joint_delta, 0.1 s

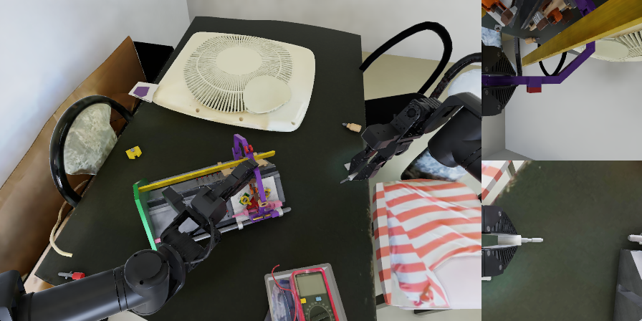R joints -61 -56 59 -78 1 2 89, 519 -314 80, -4 24 -97, 96 28 3, 13. L joints -65 56 -98 -122 154 -25 -19, 509 3 194, 66 -75 0, -1 0 100, 12. Camera 142 78 750, 57 -8 -82, -13 -99 0

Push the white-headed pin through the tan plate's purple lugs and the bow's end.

R489517496476506535492487 L500500500500500500500488
